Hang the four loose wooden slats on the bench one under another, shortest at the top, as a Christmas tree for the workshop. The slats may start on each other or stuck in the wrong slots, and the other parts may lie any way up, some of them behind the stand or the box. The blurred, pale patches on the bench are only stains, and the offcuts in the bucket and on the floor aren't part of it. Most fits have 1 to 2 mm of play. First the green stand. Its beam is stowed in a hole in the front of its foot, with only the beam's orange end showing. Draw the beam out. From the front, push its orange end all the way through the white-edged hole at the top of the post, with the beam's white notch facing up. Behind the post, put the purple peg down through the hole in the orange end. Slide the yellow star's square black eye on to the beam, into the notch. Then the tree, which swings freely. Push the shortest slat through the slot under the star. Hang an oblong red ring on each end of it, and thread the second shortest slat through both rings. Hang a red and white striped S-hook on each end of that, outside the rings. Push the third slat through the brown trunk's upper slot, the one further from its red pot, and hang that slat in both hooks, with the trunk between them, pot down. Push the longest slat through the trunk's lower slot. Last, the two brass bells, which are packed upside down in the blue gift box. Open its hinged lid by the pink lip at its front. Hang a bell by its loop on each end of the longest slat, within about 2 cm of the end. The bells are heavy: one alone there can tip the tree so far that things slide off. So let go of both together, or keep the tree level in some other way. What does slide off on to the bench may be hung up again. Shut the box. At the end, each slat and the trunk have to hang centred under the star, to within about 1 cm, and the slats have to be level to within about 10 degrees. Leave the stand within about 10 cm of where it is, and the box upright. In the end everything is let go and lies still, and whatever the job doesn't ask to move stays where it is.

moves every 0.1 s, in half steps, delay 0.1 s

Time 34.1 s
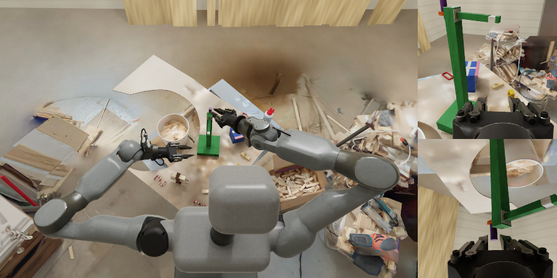C562 R504731412441546566425498434023e625671313 L484776378584548527531499405039e371717294

R564478454479490525500 L578598450492488522500
R571484451470484536500 L577600449491488521500
R586490459460480549500 L577600449491488521500
R591494463455478556500 L574600448491488521500
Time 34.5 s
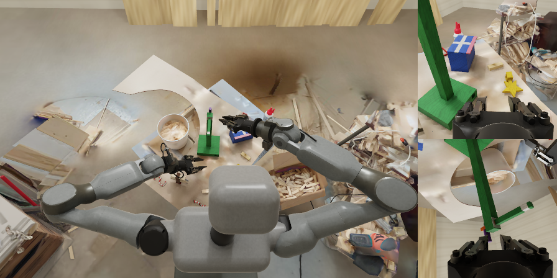C562 R516730400423544546439469427023e640687302 L498795372571561534542501409039e377714310

R598502467451480557500 L574598448491488521500e567518642
R595506464451478557500 L575598450493488519500e584544646
R562506487471490534500 L550556466495494509500
R529510507491500511500 L520518480
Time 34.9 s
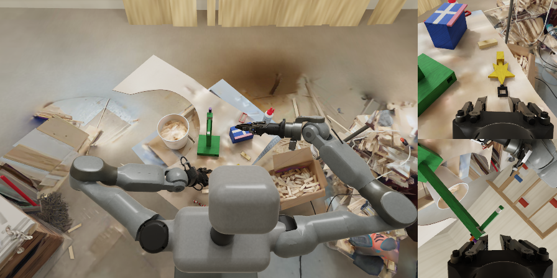C562 R532731393406525524466432436023e648705296 L511813363560571536549502413039e387716332

L501498504
hold
hold
R500496500
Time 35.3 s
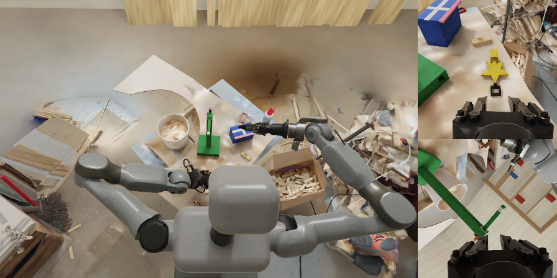C562 R532731393406525523466431436023e649707296 L511813363560571536549502413039e389717335

hold
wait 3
L512514508501498502500
L524528516501496502500
L528534515500496500500
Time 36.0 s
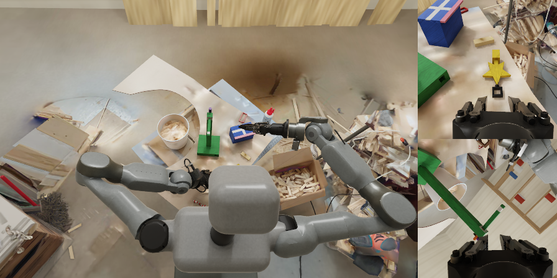C562 R532731393406525523466432435023e648707296 L514815365559571538551503414039e392719338

L524532516
L520526515
L517522514
L509514508502498499460
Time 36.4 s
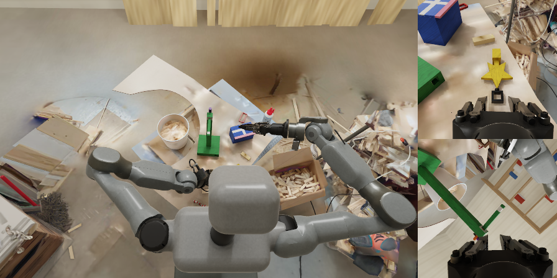C562 R532731393406525523466432435023e648707296 L518820368559571538552503415039e397722344

L504506502502498499460
L500502497500500500472
L500500497498502501479
L500500497498502501479
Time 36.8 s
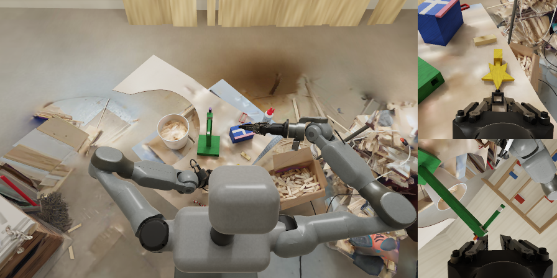C562 R532731393406525523466432435023e648707296 L519821369559571539553503415022e398723345

L499502498501500502479
L500462500
L502422496
L505392503
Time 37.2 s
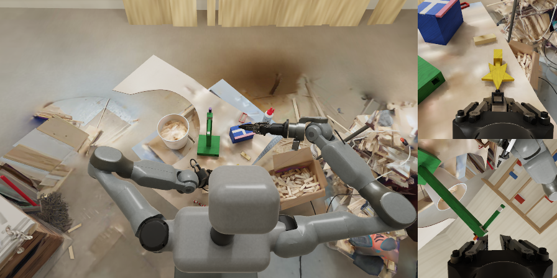C562 R532731393406525523466432435023e648707296 L518815368558572539553503415022e397719344

L504394502503504500490
L500400503508514509490
L497406505513520518490
L490414513521532532490
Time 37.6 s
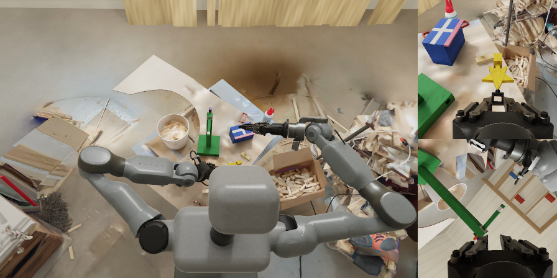C562 R532731393406525523466432435023e648707296 L517796369556575537546510412022e396705340

L487422516528544542490
L482426523531548550490e565352487
L479428525532550551490e589324470
L473432527533552555490
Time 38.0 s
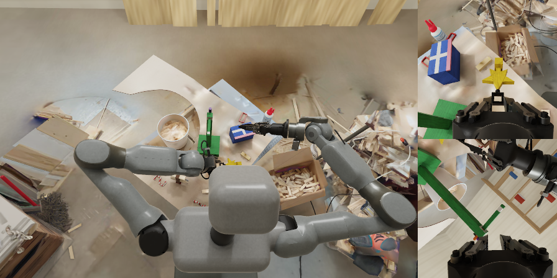C562 R532731393406525523466432435023e648707296 L514782370542584535505536407022e406682336

L471434527533550555490
L474432525532548554490e599368422
L474432522532548554490e607372403
L472430526533550555490
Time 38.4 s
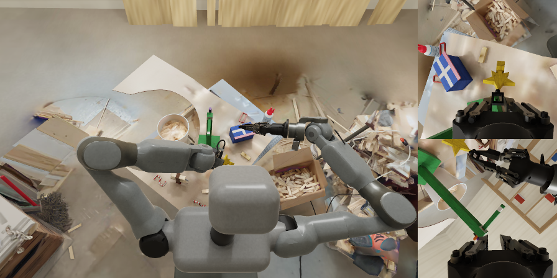C562 R532731393406525523466432435023e648707296 L509770374522588542455547424022e424656323

L474432525533550555490
L474432522532550554490e568442407
L474432519532550554490
L473434517531550555490
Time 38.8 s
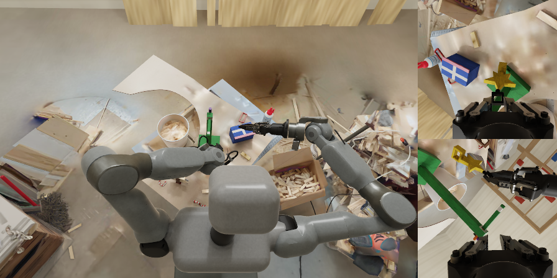C562 R532731393406525523466432435023e648707296 L504756379507582557415535460022e438642306

L474436516531550555490e506486445
L474436516531550555490e484496459
L482440510528550552490
L488462505517528530490
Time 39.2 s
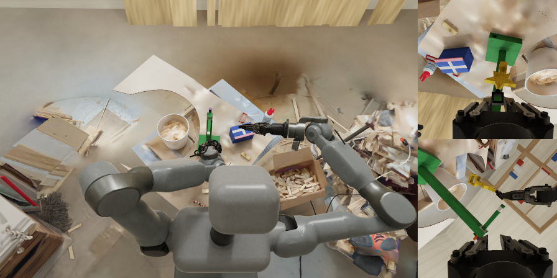C562 R532731393406525523466432435023e648707296 L500742383501569572400501500022e440639296

L492488499504506507490e486502493
L494500500e486504509
hold
hold
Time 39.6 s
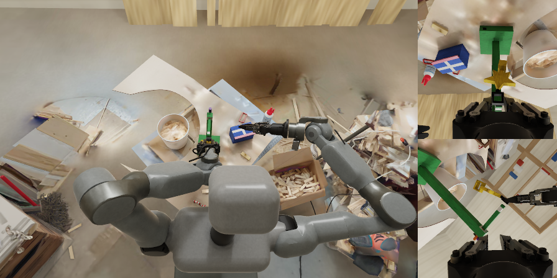C562 R532731393406525523466432435023e648707296 L499741383500568573400498502022e439639292

hold
hold
hold
hold
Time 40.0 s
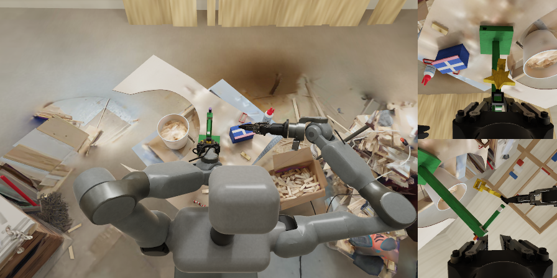C562 R532731393406525523466432435023e648707296 L499741383500568573400498502022e437639293

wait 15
L498498507503504495490
L496496511504508489490
L489500512501502492490e453516521
L492502512e470514530
L501504510
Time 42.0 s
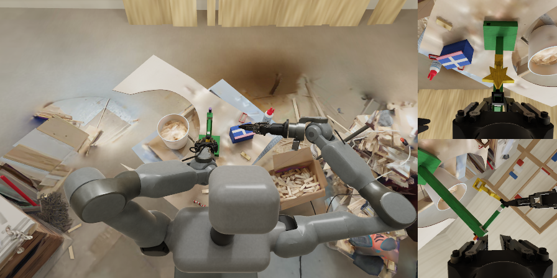C562 R532731393406525523466432435023e648707296 L498740385506567574400503506022e432641294

L502500512
L500498513
L499500514e486510524
L498502510e487510522
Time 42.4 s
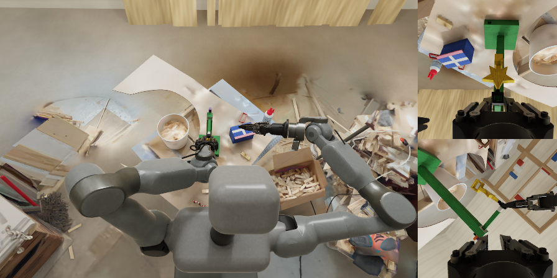C562 R532731393406525523466432435023e648707296 L498740387506566575400503506022e431642297

hold
hold
hold
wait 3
R510536499472522508515 L501500507
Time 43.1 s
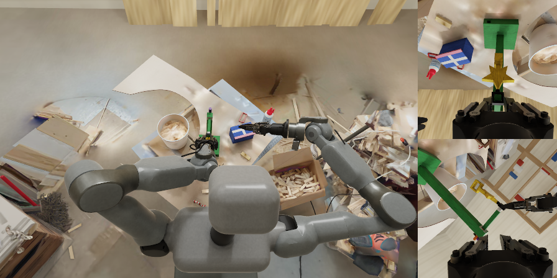C562 R532731393406525523466432435023e649711293 L498740388506567574400503505022e429643299

R523572499446542517515 L501500517500502497490
R527588485438546523511 L499502514
R527578488441546526500 L495506507
R524574488441548526500 L498504501500500500514e490508516
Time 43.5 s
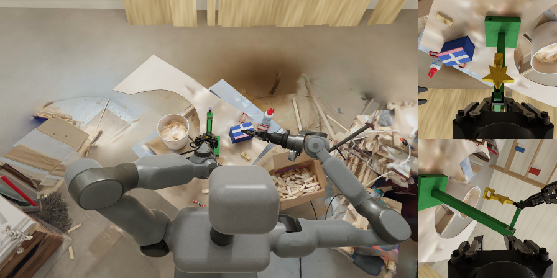C562 R538748394414529542460410482037e650730283 L499740390508566574400504507022e428643301

R525576489441548526500 L497504500501500502511e487510519
R524582488440548524500 L496490485497500497509
R527588488437548521500 L494478474495500494500
R525590487437546521500 L482468479487498482500
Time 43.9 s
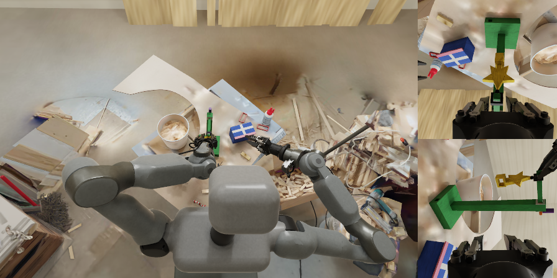C562 R545765394427538557479409534037e647748273 L498738388509567573400507506031e421647301

R524590488439546520500 L473470483478496471500
R524592488439546520500 L459478503464492454500
R520592486439546520500 L450486516457492442500
R521592488436546520500e515458534 L441504526453488438500
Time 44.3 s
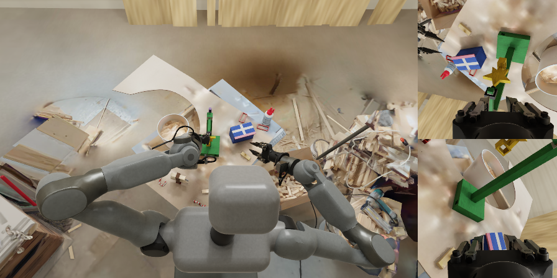C562 R551783393442555560512433573037e648747272 L491735386529578556407535498031e400661296

R522590489437544519500e520442551 L440520524452490436500
R529590494438544516500 L440536524452490436500e410634505
R529590494438544516500 L437544527450488437500e430626507
R533590496439544515500 L440554524449488436500
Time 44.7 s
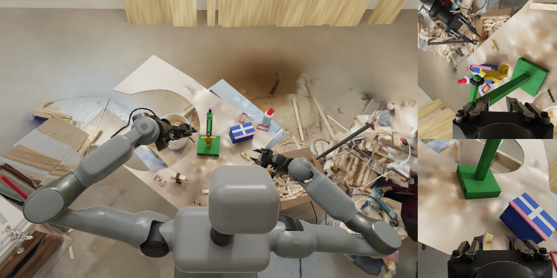C562 R553799391447569549546475585037e649731284 L480741390561573531431568475031e381685296

R553602495434550508500 L435558528450488437500
R542580494454532502500e473388593 L435570528449488439500
R515540493482508497500e483450548 L434574530449488439500
R505512493 L432582528449488439500e479644528
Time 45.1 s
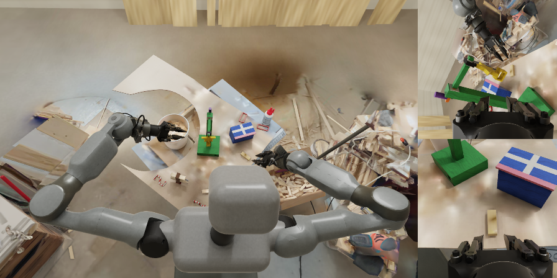C562 R560812391453580538564501577037e648708299 L469753393588546514468577445031e375703299

R503504497 L431584529449488439500e480718517
R502504496 L450548521467492455500e487674503
R500504497e497488505 L450532516477492467500e492622491
R500502497e497488505 L451526510485490479500e496576483
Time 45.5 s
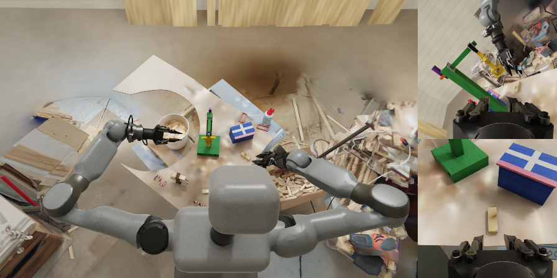C562 R560812390454580538564501577037e647706301 L465762396596528508485570430031e373720303

L467514507492492491500e497534484
L490500503
L501494502
L503496500
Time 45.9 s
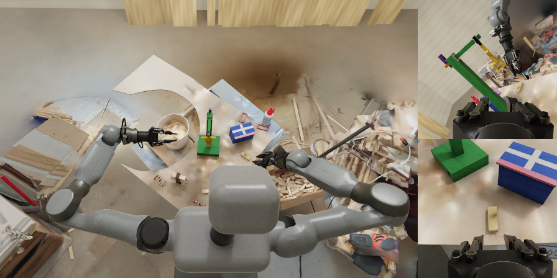C562 R560812390454580538564501577037e647705301 L460764397596524511491568427031e372728301

L503496500
hold
hold
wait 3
R489518509 L538502492471502493514
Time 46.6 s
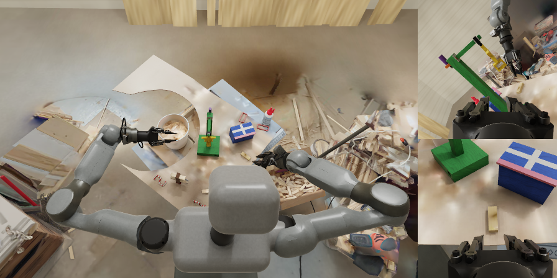C562 R560812390454580538564501577037e646704303 L461764397596524511491568428031e373728303

R480534520 L574502482442504486514
R479544518 L593508474430506485510
R480542514499500498500 L589510475430504485500
R482536510 L590510474430506485500
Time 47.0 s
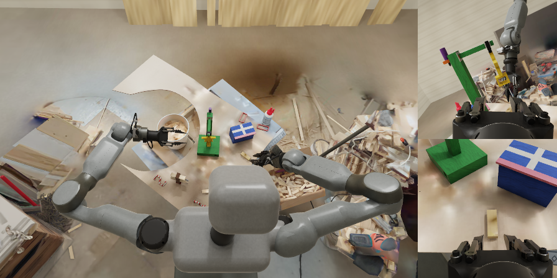C562 R556818394454580539565501576037e643702312 L477763393599515500495530405045e376728312

R484532508 L590512474430506485500e526496559
R491520505 L552512485460504492500e515492537
R497508503 L513512494487500500500
R500500503500500500463 L495502504
